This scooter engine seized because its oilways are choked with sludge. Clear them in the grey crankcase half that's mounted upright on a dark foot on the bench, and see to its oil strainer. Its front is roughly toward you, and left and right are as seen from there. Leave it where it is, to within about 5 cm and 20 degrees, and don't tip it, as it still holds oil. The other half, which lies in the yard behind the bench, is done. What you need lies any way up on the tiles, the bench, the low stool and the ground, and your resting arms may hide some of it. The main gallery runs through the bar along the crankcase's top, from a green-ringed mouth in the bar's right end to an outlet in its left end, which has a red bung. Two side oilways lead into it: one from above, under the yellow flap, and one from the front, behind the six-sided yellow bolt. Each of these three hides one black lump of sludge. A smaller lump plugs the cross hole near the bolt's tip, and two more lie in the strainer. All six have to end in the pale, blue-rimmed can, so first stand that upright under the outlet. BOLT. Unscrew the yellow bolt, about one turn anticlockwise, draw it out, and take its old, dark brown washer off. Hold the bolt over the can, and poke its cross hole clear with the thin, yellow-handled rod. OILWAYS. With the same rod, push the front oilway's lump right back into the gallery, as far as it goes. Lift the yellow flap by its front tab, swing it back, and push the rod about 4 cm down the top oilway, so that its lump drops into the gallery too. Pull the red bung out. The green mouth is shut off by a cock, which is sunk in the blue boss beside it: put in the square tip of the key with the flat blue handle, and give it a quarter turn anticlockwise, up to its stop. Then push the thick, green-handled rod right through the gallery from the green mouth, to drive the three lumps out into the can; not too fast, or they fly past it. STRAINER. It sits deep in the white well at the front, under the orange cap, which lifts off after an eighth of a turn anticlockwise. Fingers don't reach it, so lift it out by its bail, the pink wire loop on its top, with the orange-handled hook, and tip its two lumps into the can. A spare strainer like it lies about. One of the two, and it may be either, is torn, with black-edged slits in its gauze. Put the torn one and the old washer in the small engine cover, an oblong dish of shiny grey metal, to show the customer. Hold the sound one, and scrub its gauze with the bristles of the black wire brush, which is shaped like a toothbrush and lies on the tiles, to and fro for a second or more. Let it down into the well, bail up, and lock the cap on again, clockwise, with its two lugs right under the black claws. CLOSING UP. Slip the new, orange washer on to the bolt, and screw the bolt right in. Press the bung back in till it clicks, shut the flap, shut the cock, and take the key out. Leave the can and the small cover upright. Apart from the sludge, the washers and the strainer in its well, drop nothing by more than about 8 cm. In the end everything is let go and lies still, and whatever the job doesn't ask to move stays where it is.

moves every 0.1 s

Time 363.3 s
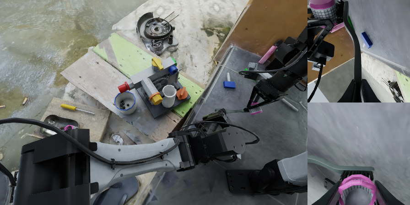C567 R587622293466587464584545529035 L559618287561538570448585499007

L507498499500501496494
R498500499 L500495498500501496494
R498500499 L494492498500501496494
R498500499 L489490497500500496494
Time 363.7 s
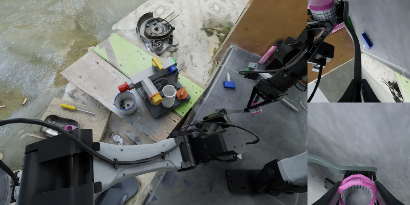C567 R587622293465587464584546529035 L559618287561537570449586499007

L496490498500500497494
L504491499
L511495501
L516497501
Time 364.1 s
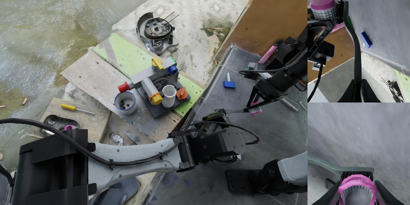C567 R586622293465586464584546529035 L558617287560538570447585499007

L510495500500501496494
L503493499501501495494
L495489498501501495494
L491487498501501495494
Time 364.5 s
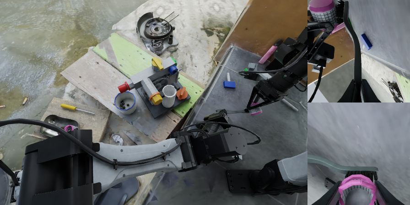C567 R586623293465586463584546528035 L559618287561538570448585499007

L497487499501500495494
L504489500500500496494
R501500502 L511492502500500496494
L516493502500501496494
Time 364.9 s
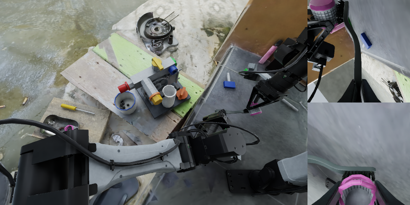C567 R586623292465586463584546528035 L559618287560539570447585499007

L510492501501501495494
L503490500501500494494
R499499502 L496487499501500494494
R499499502 L492484499501500494494
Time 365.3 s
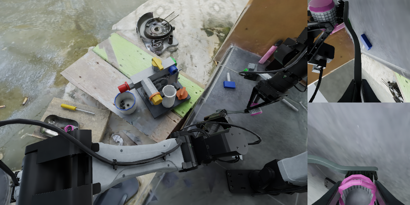C567 R587623292466586463584546528035 L559618287560539570447585499007

R499499502 L497486499501501495494
L505487500500501496494
L512490501500501496494
L516491502501500496494
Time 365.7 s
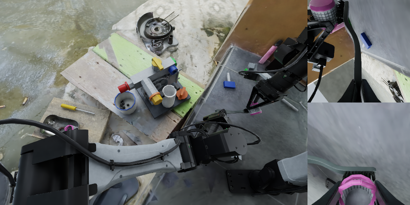C567 R586622293465586463584546528035 L559617287560539570446584499007

L511490502501500495494
L503489500501500494494
L498486499501501494494
L495485498501501494494
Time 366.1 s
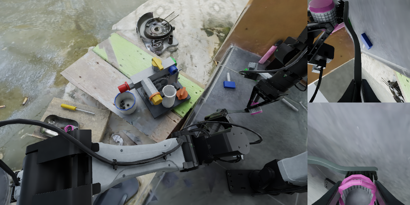C567 R586622293466587464584546529035 L559618287560539570447585499007

L493483498501501494494
L496484498500501495494
R501501499 L502485499500501495494
R502501499 L505487500500501495494
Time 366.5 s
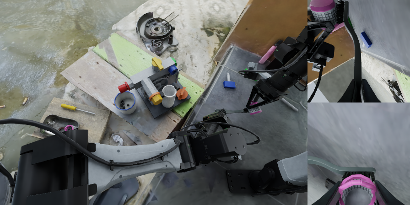C567 R586622293465586464584546529035 L558617287560538570447585499007

R502501499 L508488500500501495494
R502501499 L508488500500501495494
R502501499 L508487500501501495494
R502501499 L508488500501501494494
R502501499 L508488500501501494494
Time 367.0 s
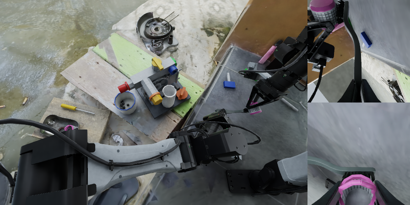C567 R586622293465586463584546529035 L558617287560539570446584499007

L500500500500500500494
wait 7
L499502499499501498494
L499505498499502495494
R499500502501500501490 L492512491493504496494
R497501504502500502490 L486520485487506497494
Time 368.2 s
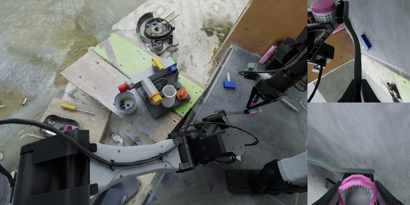C567 R586623293466587464584546529035 L558619285562539568449586498007

R490497510508500505490 L471520473477508498494
R483493515513500508490 L458515464468509498494
R471482522523499512490 L443507458461508496494
R462471527532498515490 L434504455457507495494
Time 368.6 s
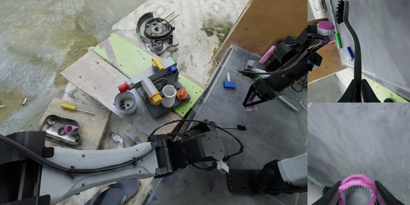C567 R583622296461588474582547534035 L547619274571550549455586478007

R456461528538496516490 L423510461458502498494
R455457529540494517490 L415518468460498503494
R455458528539493517490 L409525476464493508494
R454458527538492517490 L404530480467489512494
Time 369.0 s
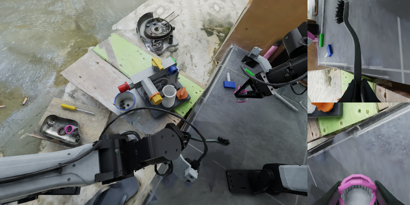C567 R570612302450587503573540555035 L524615265575559531462576448007

R453459524536490517490 L403531484472486515494
R452457523535489517490 L403533486475484517494
R451458520533488517490 L406534486477484518494
R450458517531487518490 L408536485477485520494
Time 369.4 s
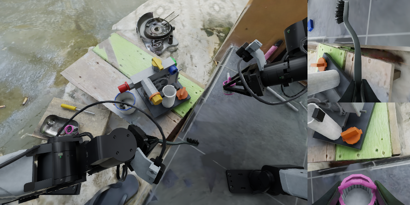C567 R557604305438576520560530574035 L500615262569567528469562428007

R451460514529486518490 L409536482477486520494
R453461513528486517490 L409537479476487521494
R454461512528485517490 L410535476475488520494
R454459512528485517490 L412533475474488519494
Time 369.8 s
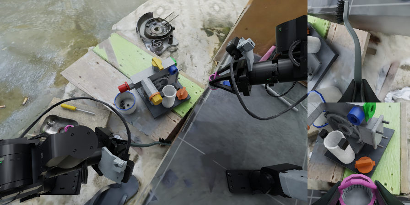C567 R544598307426562525545519587035 L479614259562574525477547415007

R454459511528484518490 L418530479475485514494
R453460509528484518490 L424528483476483511494
R453467505526484517490 L433524496479478505494
R453473502523483515490 L441519507482473501494
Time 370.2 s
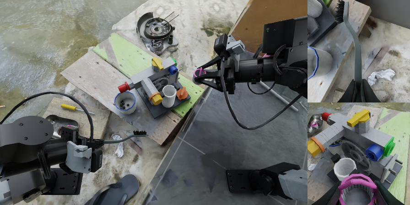C567 R531593307415548523529505596035 L461611262560574530501537407007

R459481501518485513490 L448517519486469497494
R464487500514487511490 L455516525488468495494
R469490499512489510490 L457517528489467495494
R470490498511489510490 L458516529490467494494
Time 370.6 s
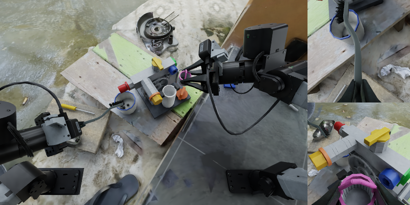C567 R521595306410540516517498599035 L446609275551569551542531415007

R472493498509490509490 L457511534494465492494
R473498497507490508490 L455508539496463491494
R479503497503492506490 L457504547500462489494
R485507498501494504490 L460502554502461487494
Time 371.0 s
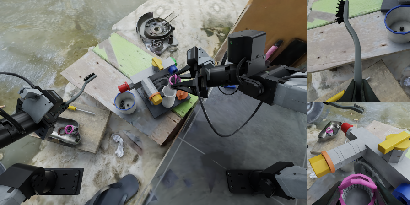C567 R514600305408538510509498600035 L432606290534563570575527440007

R491505499500497503490 L472502556504465486494
R493502499501498503490 L481501557507467484494
R494499500501498503490 L495506550506475485494
R494497501502498504490 L506510543506481486494
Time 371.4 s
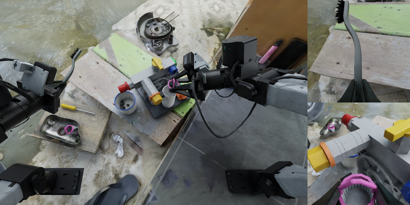C567 R514604304409540508509501600035 L429604307521554581592516465007

R494495501502498504490 L513513536505486488494
R495492501503498504490 L514517532503488489494
R495489501503498504490 L513515531504488490494
R495489501503498504490 L511516531503488491494
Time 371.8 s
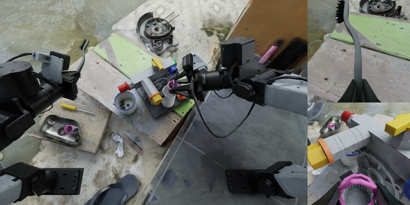C567 R514606304409540507509501600035 L436608319520549585596506474007

R494488501503498504490 L513516531503489491494
R494488501503498504490 L514513532503490491494
R495489501503498504490 L513524526501492494494
R496491501502499503490 L511536518497494497494
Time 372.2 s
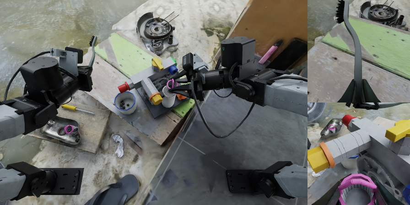C567 R513604304408538507507500600035 L442614328519547587598497480007

R497493501502499502490 L504546504493496501494
R498495501 L498548495491498503494
R499496501 L494533493493498503494
R500497502 L492525491494499504494
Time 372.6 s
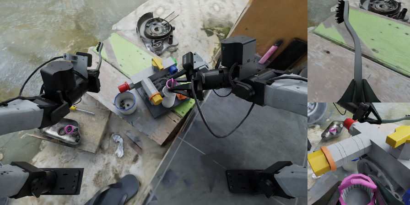C567 R513603304407537506507499600035 L445622330518549585598495482007

R500497502 L492521490494499504494
L491522489494499505494
L491522489494499505494
L491523489494499505494
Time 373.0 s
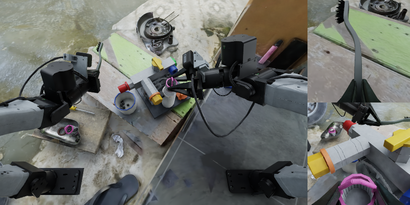C567 R512602304407536507507499600035 L444623330518550585598495482007

L492521490494499504494
L494516493495499504494
L496508496497500503494
L497505497
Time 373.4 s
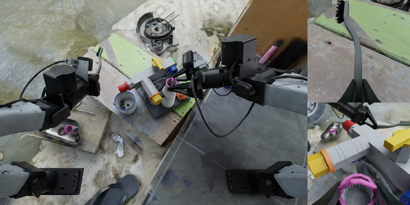C567 R512602304407536507507499600035 L443627328516553583598497483007

L498504498
L499503498
L500502499
hold
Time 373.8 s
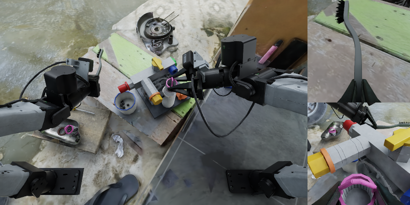C567 R512603304407536506507499600035 L443628327516554582598498482007

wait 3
R500501500 L500501501
R500502500 L501503502501500499494
R500504500 L501508502500500500494
R500505500499500500490 L501512503499499500494
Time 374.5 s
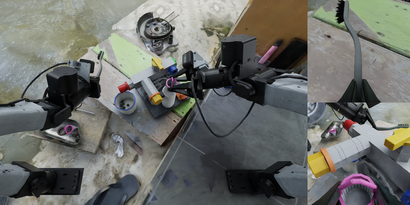C567 R513603304407537506507499600035 L443630327515557581598499482007

R499506500 L501513503499499500494
R499508500 L501512503500499500494
R499510500498500499490 L501511504500499499494
R499511500 L501510504501499499494
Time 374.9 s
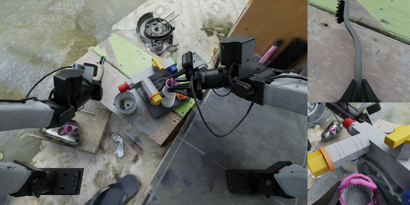C567 R512604304407537506507500600035 L442637327514560578598500482007

R499512500498500499490 L501509504
R499511499 L502507504502500499494
R499512499498500499490 L501504504
R499512499 L501501504502500499494
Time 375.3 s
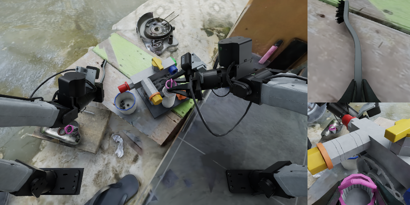C567 R512605305408538506507501600035 L442641326514562577598500482007

R499513499498500499490 L502499503
R499513498 L502497503
R499512498 L502497503
R499511497498500499490 L501497503
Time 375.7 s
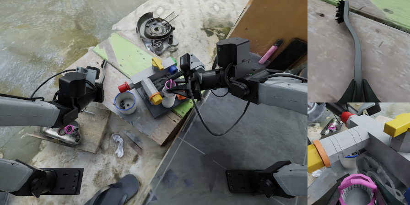C567 R512607305408538505507502600035 L442641326514562577598500482007

R500512497 L501497503
R500512496 L501497503
R500512496 L501497502
R500511496 L501498502
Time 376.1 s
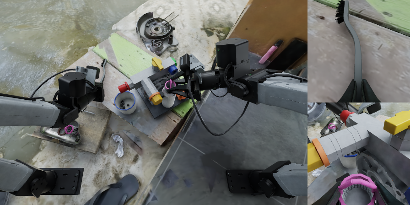C567 R512607305408538505507503600035 L443641327514561578598500482007

R500510496
R500510496
R500510496
R500509497
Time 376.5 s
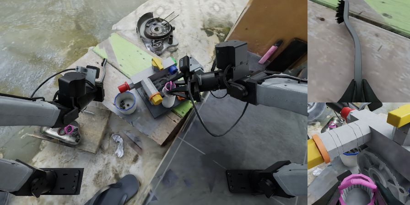C567 R512609304408539504506504600035 L443640327514560579598500482007

R499505498
hold
hold
hold
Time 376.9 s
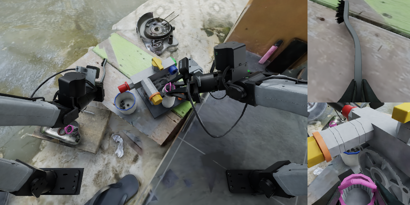C567 R512610304408539504506504600035 L443641327514560579598500482007

hold
R501500501499501500514 L500500499500500499528
R501500501499501500514 L500500500500500499528
R500500500499501500513 L500500500500499500521
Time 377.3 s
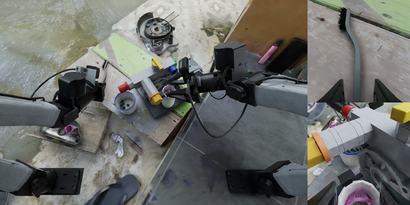C567 R512610304408539504507504600047 L443640327514560579598500482033

hold
hold
hold
hold
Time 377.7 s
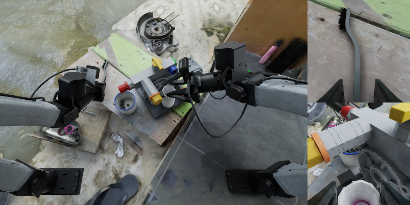C567 R512610304408539505507504600048 L443640327514560579598500483034

hold
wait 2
R507501493496498498500 L494508485491500503500
R514502487493497497500 L490516471482501506500
R522497490493499496500 L495500459479507506500
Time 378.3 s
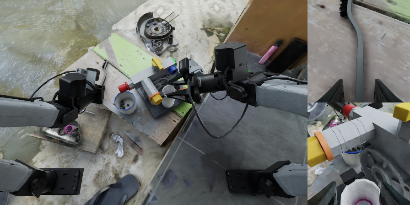C567 R513610303408540503506506600048 L441643323512567573599502483034

R527492495495502497500 L503480453479512503500
R533493506499509495518 L520458448484525497500
R535494514502514494518 L533450443487537493500
R542498518505520491510 L538448438489544492500
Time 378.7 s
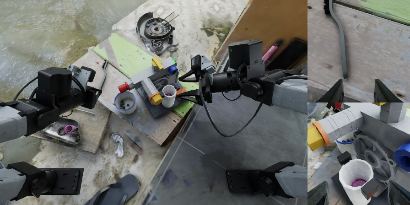C567 R522608305411544512517507598065 L445628312528572563593496464034

R548502521506524490500 L537449434490546492500
R544511520506523490500 L534447436492545493500
R536517519505520490500 L530444437494544494500
R519525512502511492500 L526437456502538496500
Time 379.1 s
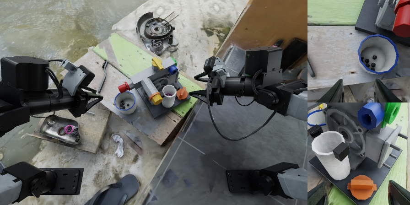C567 R534612308420552530536501593065 L454612299552571547574489434034

R507527507501505494500 L523431472510533496500
R501524504499502496500 L518441486513524497500
R499523502498500497500 L514453492513517498500
R498511502 L508473492508511499500
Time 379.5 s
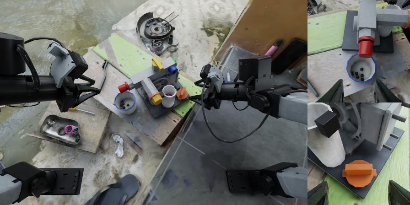C567 R536623308425559531541503591065 L459593297564565541556497417034

R498503503 L505484492505508499500
R498498504503499501500 L505489491503507498500
R498497504 L505489491502506498500
R498497503 L505489492502505498500
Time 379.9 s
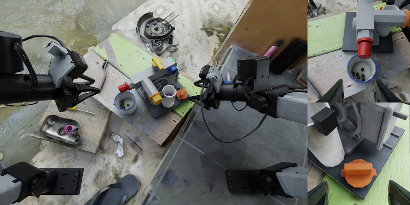C567 R536623309426559532541502591065 L459592296564565541554499416034

R499498502 L505488492502505497500
R499498502 L505489494502504497500
R499499501 L503491496502503498500
L502495498
